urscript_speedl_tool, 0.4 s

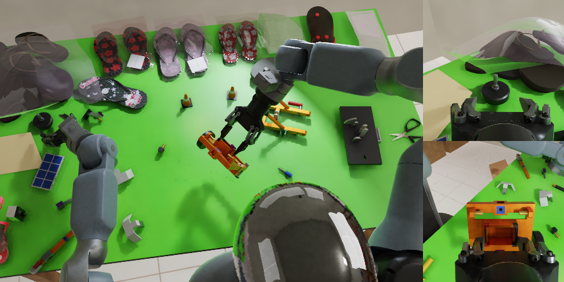R 44 1042 494, -53 71 -46, -65 0 76, 54. L -503 1174 636, -68 49 55, 63 1 78, 76. Camera 1206, 0 90 44, 100 0 0

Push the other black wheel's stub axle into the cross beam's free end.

speedl(in_tool([0.000, 0.000, 0.000, 0.00, 0.00, 0.00]), a=5) # right
rq_move(222) # right
speedl(in_tool([0.001, 0.001, 0.005, 0.00, 0.00, -0.01]), a=5) # left
rq_move(68) # left
